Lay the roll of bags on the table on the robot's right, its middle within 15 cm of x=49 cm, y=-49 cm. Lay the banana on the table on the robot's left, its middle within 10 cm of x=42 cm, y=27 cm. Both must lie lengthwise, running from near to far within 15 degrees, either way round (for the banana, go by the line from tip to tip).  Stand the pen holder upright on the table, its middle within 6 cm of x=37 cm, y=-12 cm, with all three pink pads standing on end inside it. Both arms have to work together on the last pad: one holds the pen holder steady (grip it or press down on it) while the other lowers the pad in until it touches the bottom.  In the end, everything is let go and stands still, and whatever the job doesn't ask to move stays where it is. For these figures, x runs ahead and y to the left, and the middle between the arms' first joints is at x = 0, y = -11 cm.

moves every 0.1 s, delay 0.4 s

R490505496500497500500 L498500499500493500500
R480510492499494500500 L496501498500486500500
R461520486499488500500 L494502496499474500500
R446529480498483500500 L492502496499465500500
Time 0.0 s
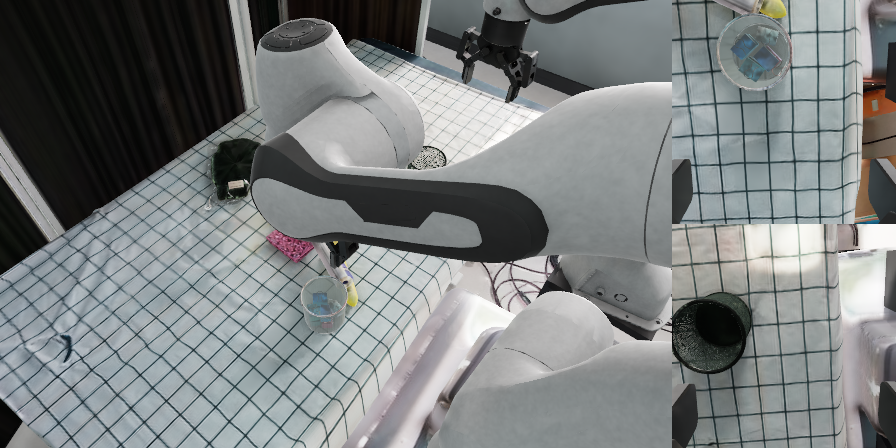C550 R570643452500600499574500433085e660560375 L489644359501600502575501434085e578560279

R432537476496477500500 L491503496499456500500
R425541474495472499500 L490504497499451500500
R420543474494468499500 L490504497499453500500
R418543475494466498500 L491504498499456499500
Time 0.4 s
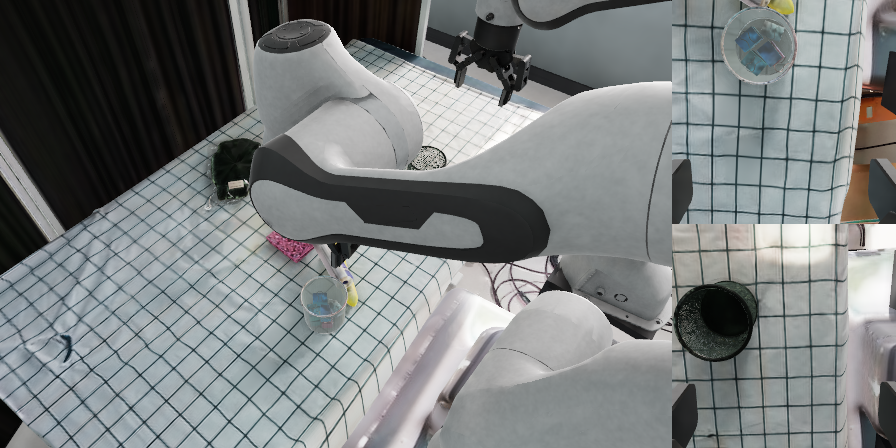C550 R564644450499600500578501438085e658558377 L488644358501600502584500446085e578560281

R417544475494465498500 L492503499500466499500
R417544476494464499500 L493503500500473499500
R416545475494464499500 L495502501500483499500
R416545475493464499500 L497501502500489500500
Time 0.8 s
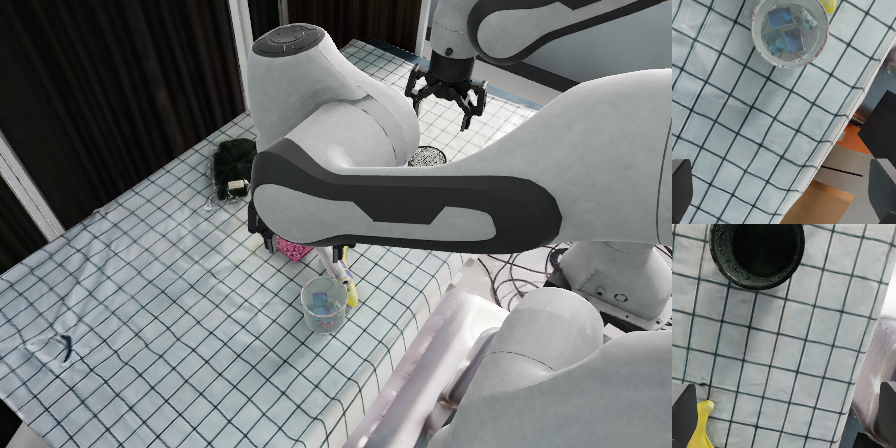C550 R545655441499600498593501462085e646553388 L486645356500600500599500488085e581559285

R415545475494466499500 L498501503500494500500
R414545475494468499500 L499501503501496500500
R421543478495473499500 L499501503501496499500
R428540481496476499500 L499501503501497499500
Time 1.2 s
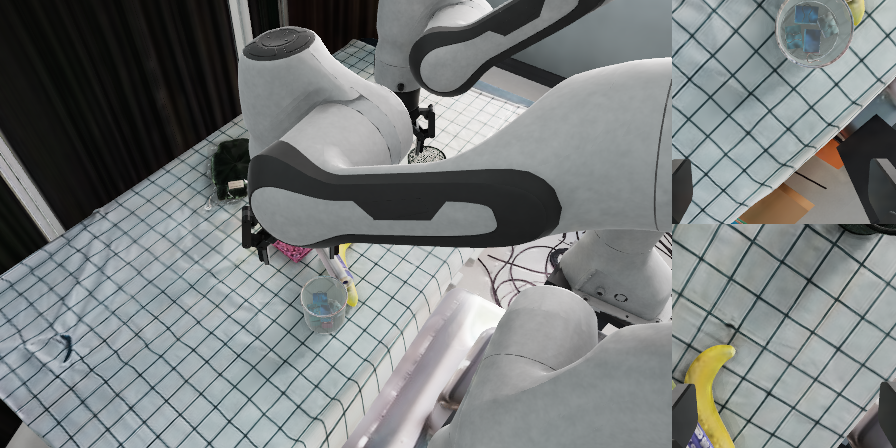C550 R522666432501600495600499498085e624552399 L484645355500600499599500512085e582559289

R443532488497482499500 L499501502
R456525493499487499500 L499501502
R472516498500492499500
R485509501500495499500
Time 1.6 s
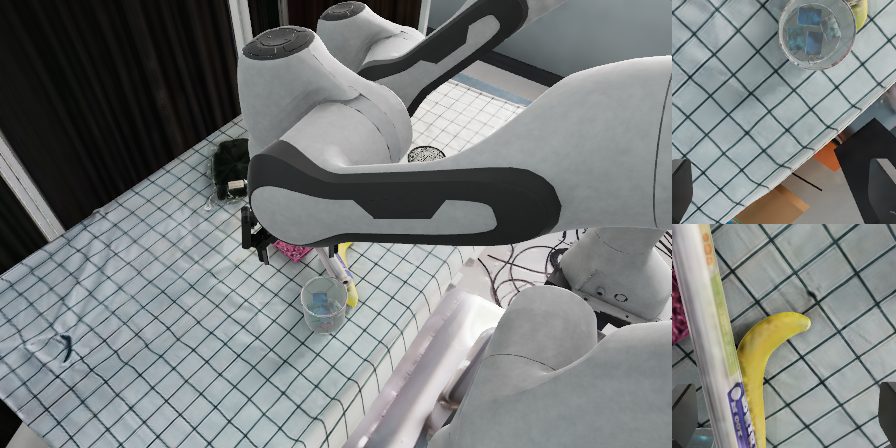C550 R500677423503599491596499528085e602558407 L484645355500600500599500515085e582559289

R493505502500496499500
R497503502500497499500
R499503502501497498500
R500504502501497498500
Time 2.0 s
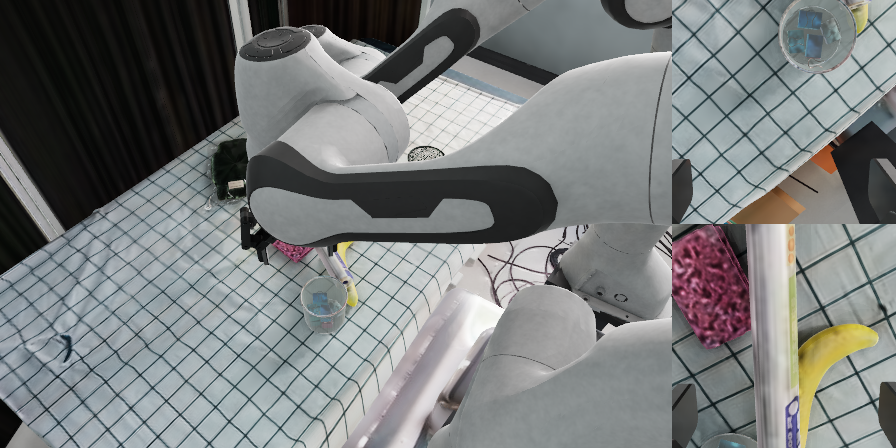C550 R488683420504599489592501539085e590564410 L484646356501600500599499516085e582559290

R500504501
R500503500
R499502500
hold
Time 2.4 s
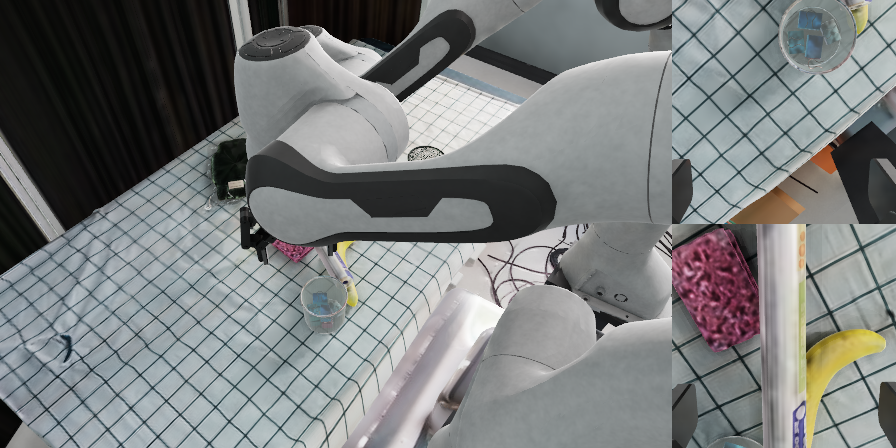C550 R487683420504599489592501540085e589565410 L484646356501600500599499516085e581558290

hold
hold
hold
hold
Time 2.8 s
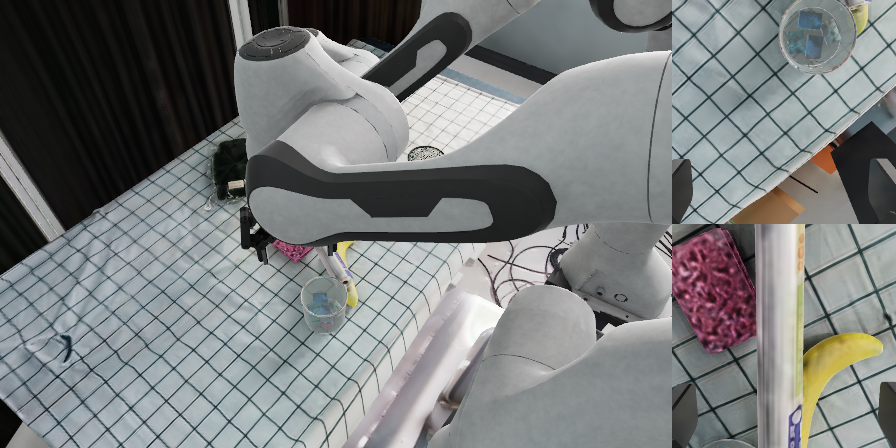C550 R487684420505599490591499542085e588566411 L484646356501600500599499516085e581558290

R500509501500501500481
R499518502500501500481
R497534503500501500485
R494547505500502501494
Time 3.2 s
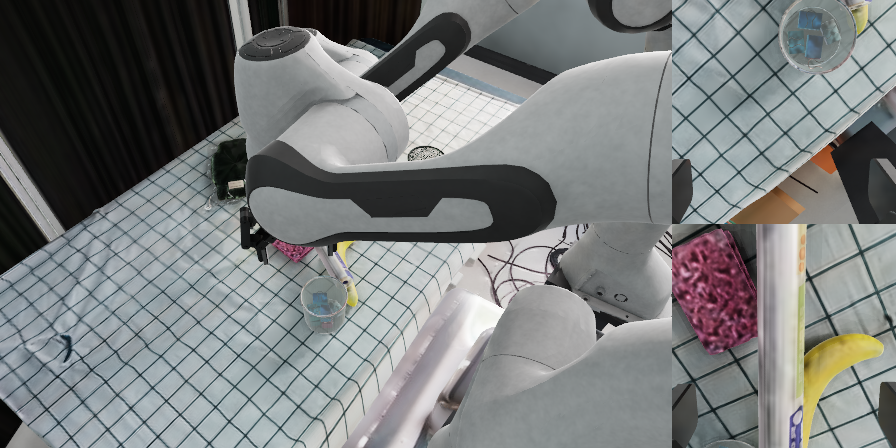C550 R487684420506599490591499542085e588566411 L484646356501600500599499516085e581558290

R493554506
R493557506500502502500
R494549506500502502500
R494540505501502502500
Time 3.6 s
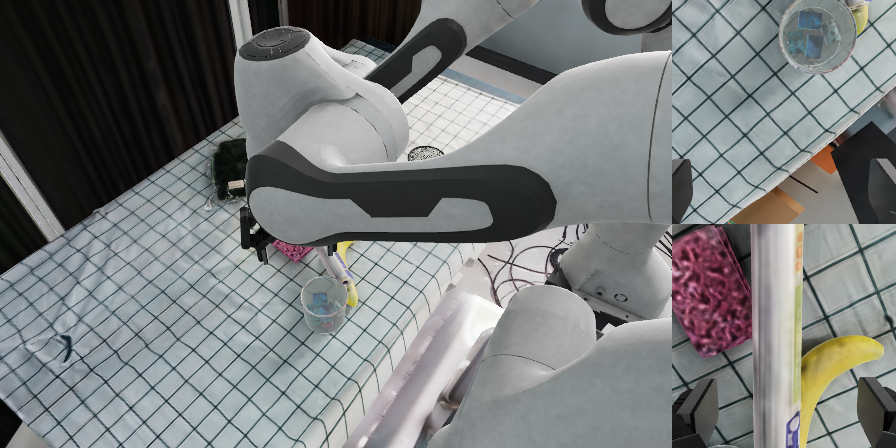C550 R487689420507599489591498542066e586568412 L484646356501600500599499516085e581558290

R493528505501502503500
R493519505501502503500
R494511505501502503500
R494505505502502503500
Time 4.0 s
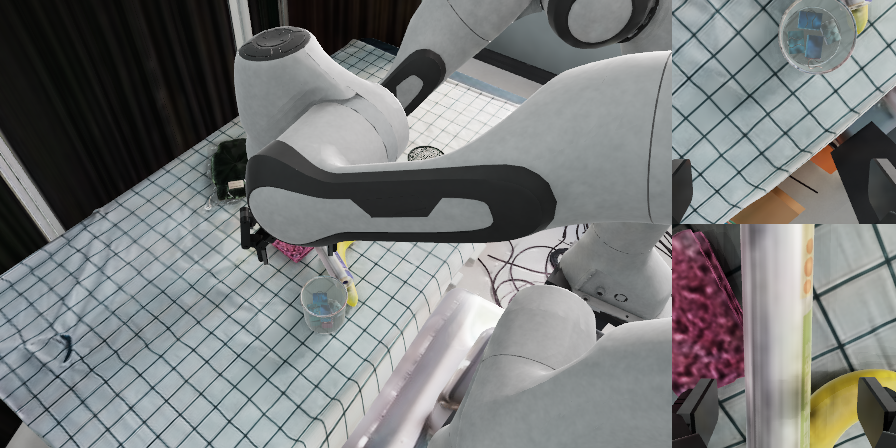C550 R487705421508599488591498542066e579574414 L484646356501600500599499516085e581558290

R495502505502501503500
R495501505502501502500
R496501505501502502500
R497501504501502502500
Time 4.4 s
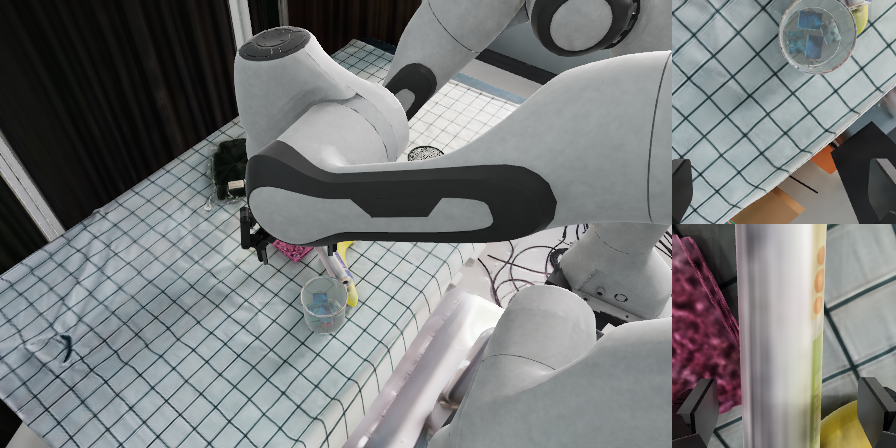C550 R487711421507599488591498542066e576577416 L484646356501600500599499516085e581558290

R497502503
R499502502
hold
hold
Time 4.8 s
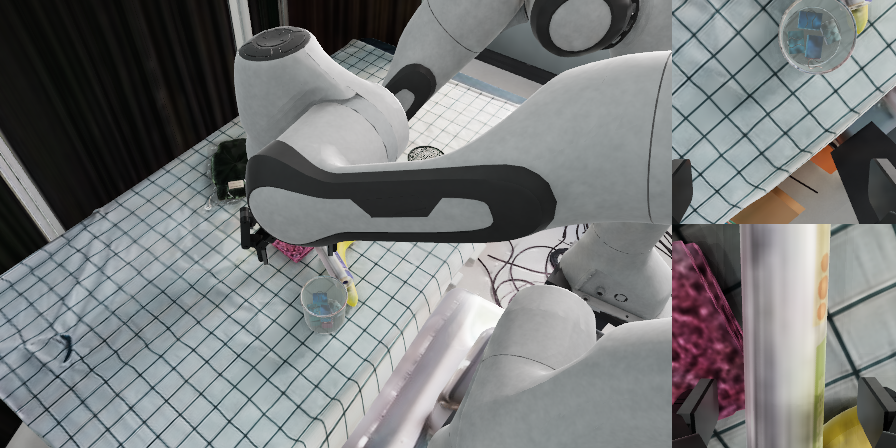C550 R486711421507599489591499542066e576577416 L484646356501600500599499516085e581558290

hold
R501499498
R501499498
hold
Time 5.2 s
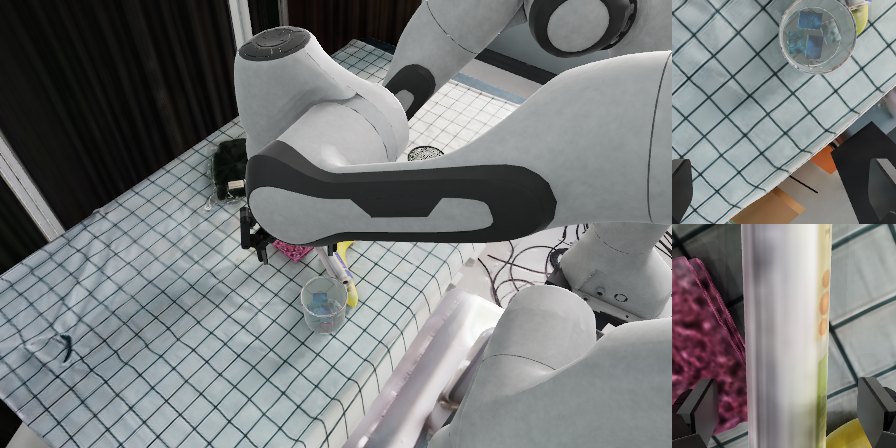C550 R485711422505599489591500541066e575578416 L484646356501600500599499516085e581558290

hold
hold
hold
hold
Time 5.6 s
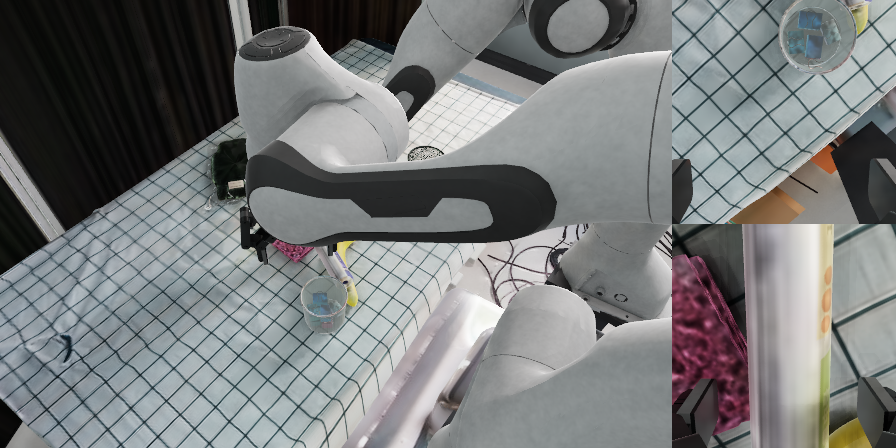C550 R485711422505599489591500540066e575578416 L484646356501600500599499516085e581558290

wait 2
R501499500500500500460
R501499500500500500460
R501499500500500500460
R501499500500500500460
R501498500500500500460
R501498500500500500464
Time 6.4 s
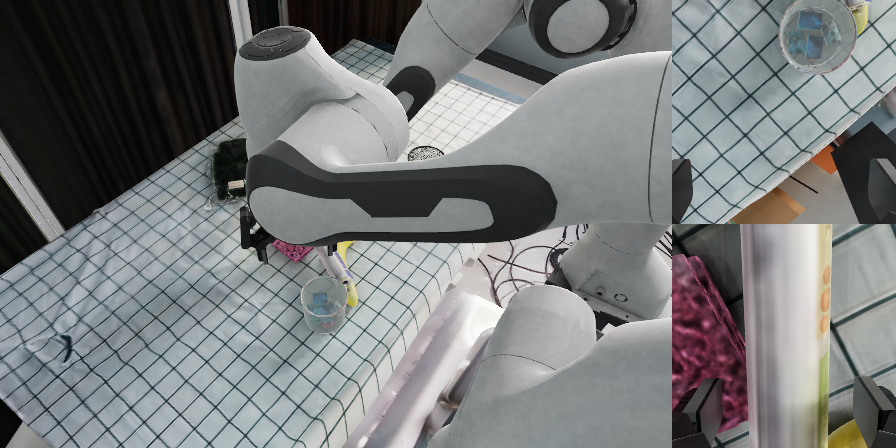C550 R485712422505599489592499540058e575578416 L484645356500600500599500516085e581558290

R501498500500500500464
R500498500500500500464
R501486500
R501474501500499500490
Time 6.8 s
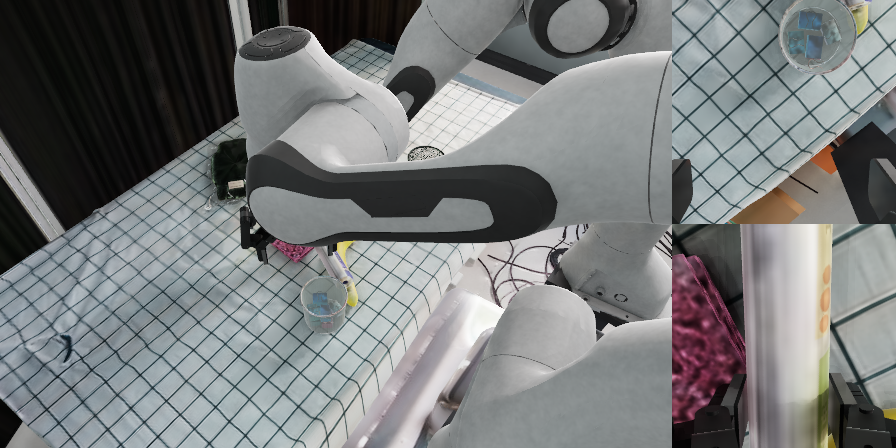C550 R485712422505599489592499540036e575578416 L484645356500600500599500516085e581558290

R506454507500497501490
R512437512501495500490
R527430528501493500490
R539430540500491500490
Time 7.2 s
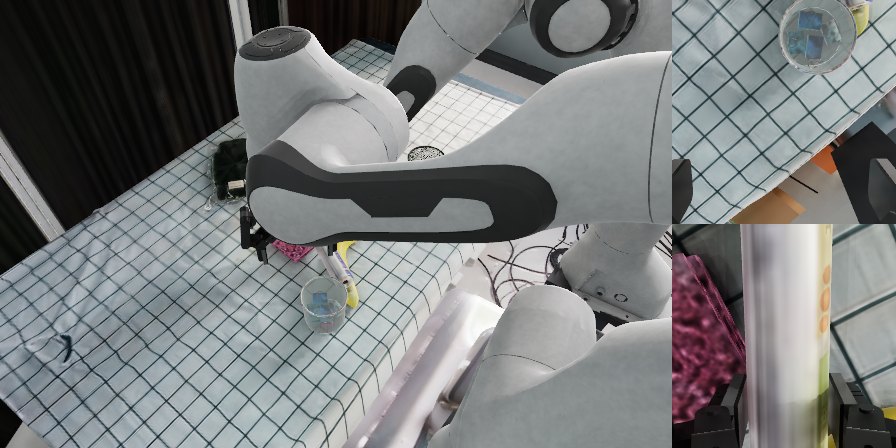C550 R485711422505599489591500540036e576577415 L484645356500600500599499516085e581558290

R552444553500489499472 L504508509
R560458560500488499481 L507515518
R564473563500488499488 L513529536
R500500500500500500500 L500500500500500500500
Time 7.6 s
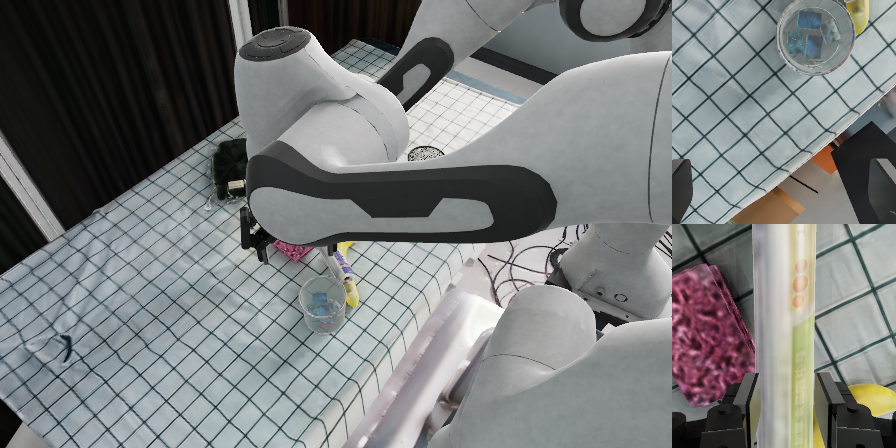C550 R487695427503600492590501543023e584569414 L484646356501600500599499516085e581558290

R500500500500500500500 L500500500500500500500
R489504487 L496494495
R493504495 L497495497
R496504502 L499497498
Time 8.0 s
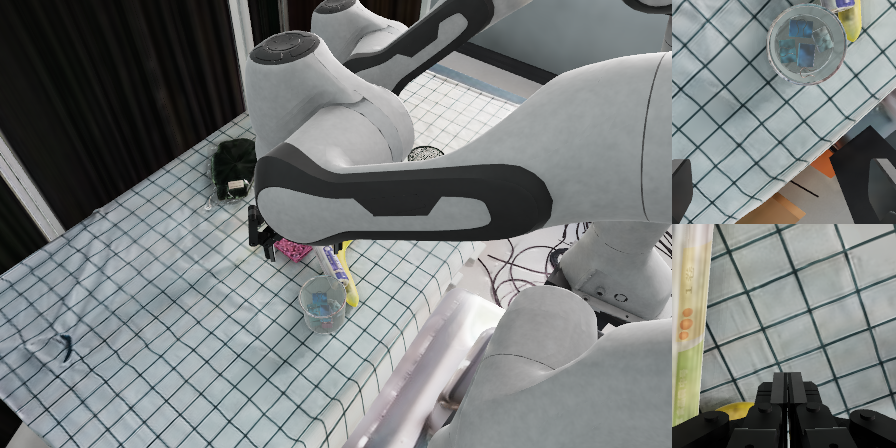C550 R501681446503600495587500550001e597561414 L486649359501600500599499514085e581558290

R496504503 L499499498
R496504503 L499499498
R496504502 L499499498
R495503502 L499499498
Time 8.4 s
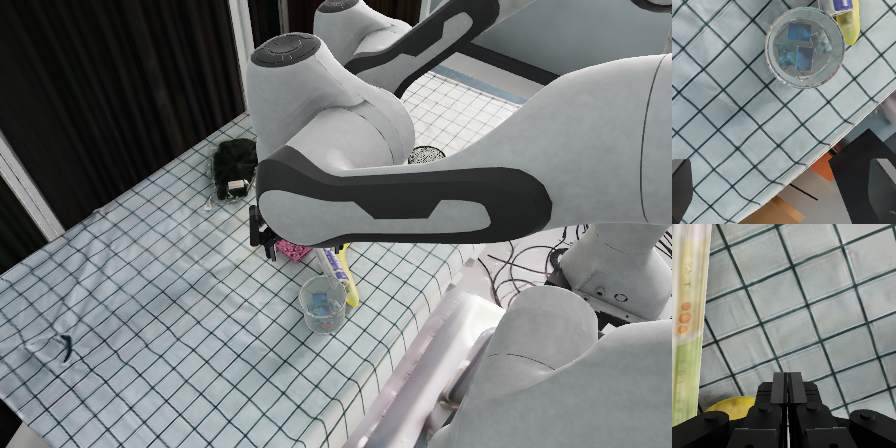C550 R500680443502600495586500550001e598560413 L486648359501600502599499514085e581558290

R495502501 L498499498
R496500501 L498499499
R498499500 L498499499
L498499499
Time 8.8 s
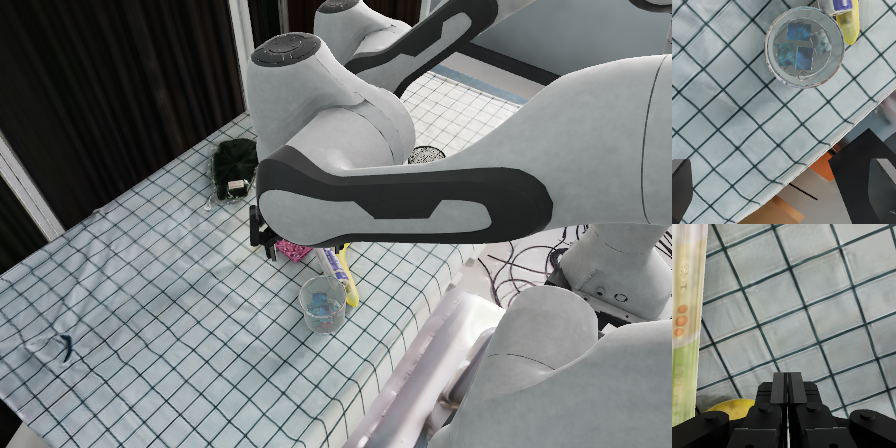C550 R501681444503600495587500550001e598561413 L486648359501600501599499514085e581558290

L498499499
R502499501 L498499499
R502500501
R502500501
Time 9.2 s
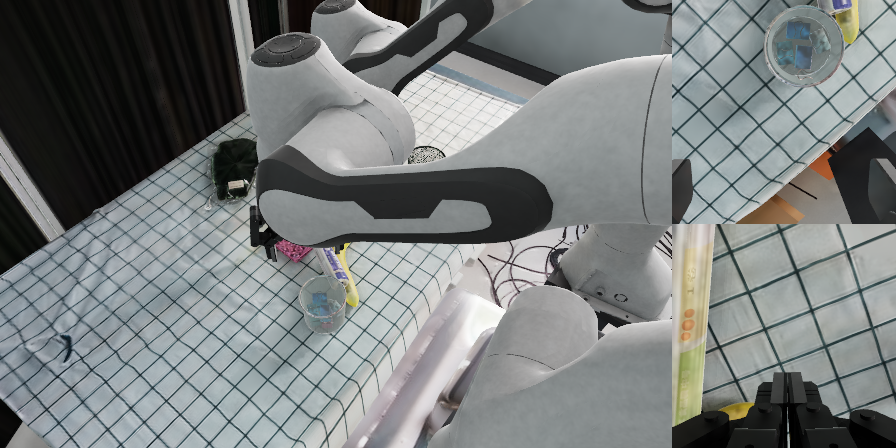C550 R499682444502600495587501550001e597561414 L486648359501600501599499514085e581558290

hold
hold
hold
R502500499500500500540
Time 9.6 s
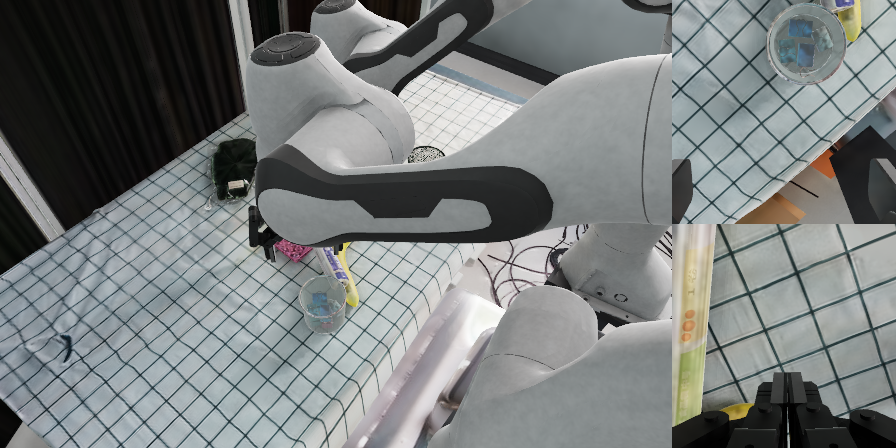C550 R499681444502600495586501550001e597561414 L486648359500600501599499514085e581558290

R502500499500500500540
R502500499500500500540
R502500499500500500540
R502500499500500500540
R502500499500500500540
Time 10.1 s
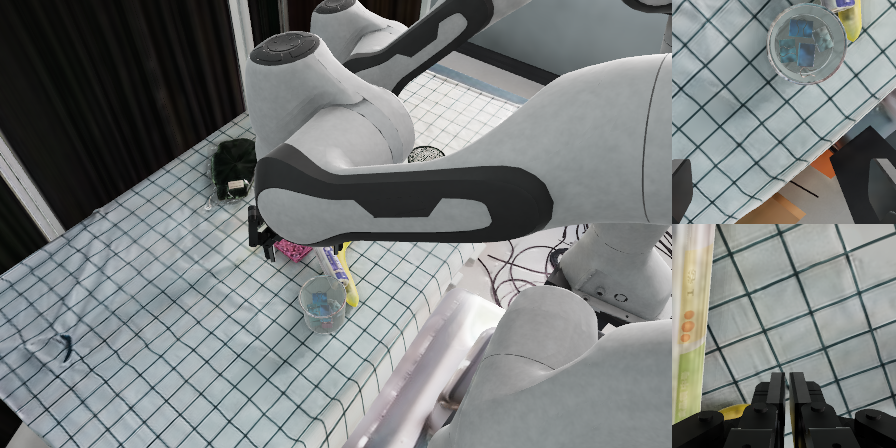C550 R499681444502600495586500550009e597561414 L486648359500600501599499514085e581558290

R502499499500500500531
R501499499500500500522
R501499499500500500514
R501499500500500500505
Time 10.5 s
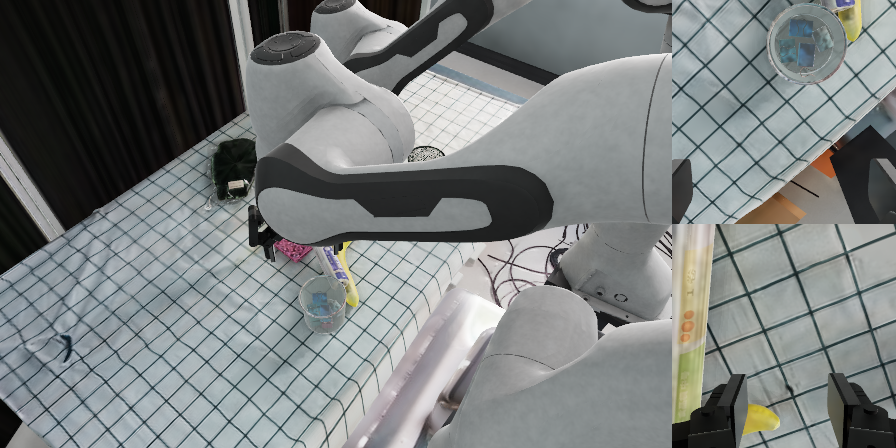C550 R499681444502600495586500550043e597561414 L486648359500600501599500514085e581558290

hold
hold
hold
hold
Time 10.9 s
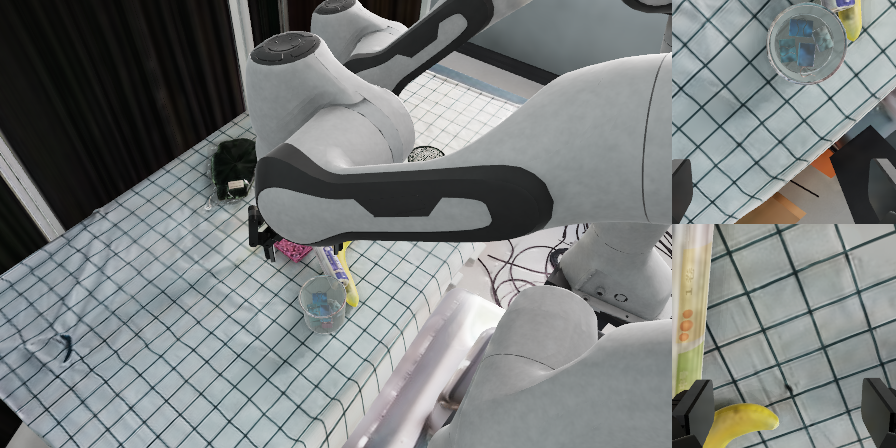C550 R499682444503600495586500550070e597561414 L486648359500600501599499514085e581558290

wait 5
R495502490499501502500
R489505480497503504500
R479511463494506509500
R470516448490511513500
R468535447488514516500
R469552452488515517500
R475564467491512511500
R479570479494507506500
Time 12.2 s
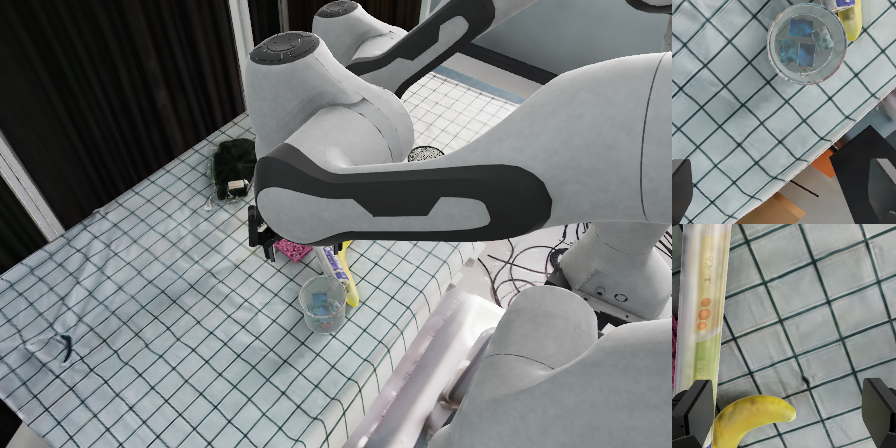C550 R497682439498600492587506549070e597561414 L486648359501600500599499514085e581558290

R480563489497504503500
R479554492498503503500
R479540494498502502500
R479530495498502502500
